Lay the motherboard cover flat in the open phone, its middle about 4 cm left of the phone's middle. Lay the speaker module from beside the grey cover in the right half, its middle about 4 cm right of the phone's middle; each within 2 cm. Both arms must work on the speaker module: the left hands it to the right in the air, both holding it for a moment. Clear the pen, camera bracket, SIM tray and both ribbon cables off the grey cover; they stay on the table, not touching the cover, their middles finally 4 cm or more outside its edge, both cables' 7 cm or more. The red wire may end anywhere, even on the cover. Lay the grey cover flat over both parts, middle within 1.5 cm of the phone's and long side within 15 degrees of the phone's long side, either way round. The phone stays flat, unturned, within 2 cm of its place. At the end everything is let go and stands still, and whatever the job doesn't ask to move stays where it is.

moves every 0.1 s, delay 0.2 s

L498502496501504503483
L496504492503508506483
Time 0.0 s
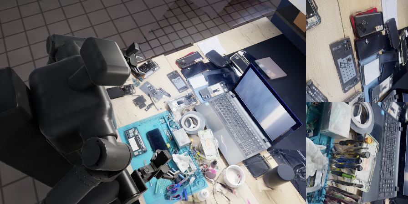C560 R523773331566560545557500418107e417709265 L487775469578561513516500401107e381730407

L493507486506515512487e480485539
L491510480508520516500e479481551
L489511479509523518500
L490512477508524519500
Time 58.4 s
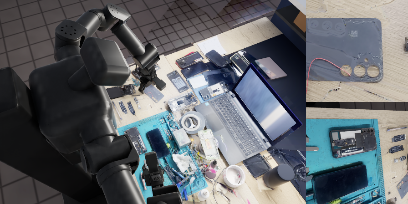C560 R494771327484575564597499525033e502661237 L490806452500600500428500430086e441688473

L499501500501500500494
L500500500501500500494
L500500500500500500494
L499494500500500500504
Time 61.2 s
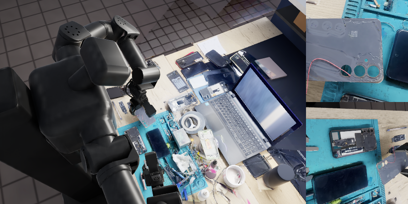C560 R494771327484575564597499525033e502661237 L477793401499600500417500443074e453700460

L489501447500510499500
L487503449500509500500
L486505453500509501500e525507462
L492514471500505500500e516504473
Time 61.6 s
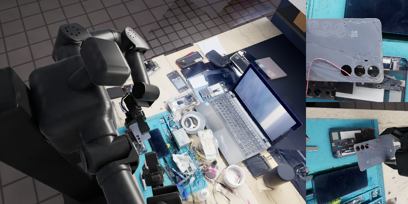C560 R494771327484575564597499525033e502661237 L473793381500600501411500454074e463705448

L498522487
L498521498
L496515498
L498507499500500501514
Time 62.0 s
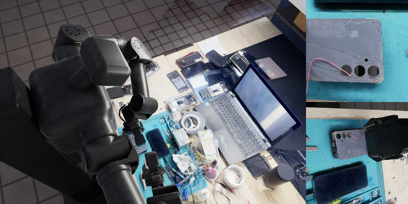C560 R494771327484575564597500525033e502661237 L471799373501600500409501458074e468707439

L499502499500500501511
L499500499500500500508
hold
hold
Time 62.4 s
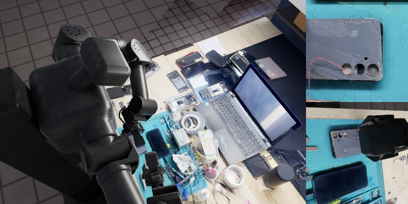C560 R494771327484575564597500525033e502661237 L471801373500600500409500458085e467709439

hold
hold
L500489500
L500478500
L499462510
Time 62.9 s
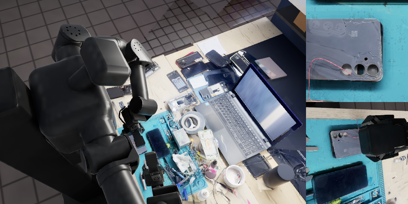C560 R494771327484575564597500525033e502661237 L470800373500600500409500458085e467708439

L495452521
L496460523
L498471519e503473521
L499486511e504482511
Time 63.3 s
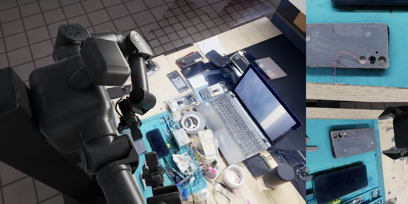C560 R494771327484575564597500525033e502661237 L467783378499600500409499458085e468702446

L502495506
L501500502
hold
hold
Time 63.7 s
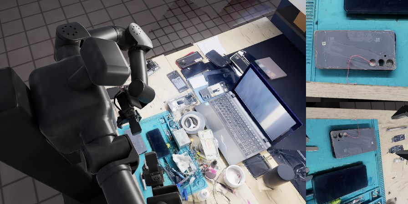C560 R494771327484575564597500525033e502661237 L467780381500600500409500458085e468697450

hold
hold
hold
hold
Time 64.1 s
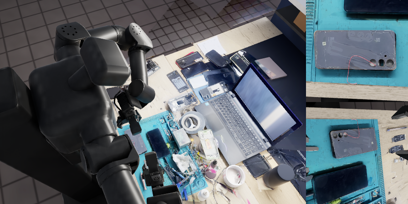C560 R494771327484575564597500525033e502661237 L467780381500600500409500458085e468696450

hold
hold
hold
hold
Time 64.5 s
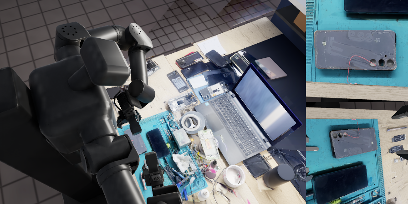C560 R494771327484575564597500525033e502661237 L467780381500600500409500458085e468696450

hold
hold
hold
hold
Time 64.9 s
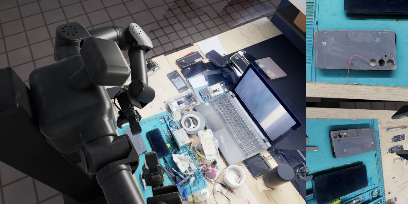C560 R494771327484575564597500525033e502661237 L467780381500600500409500458085e468696450

done
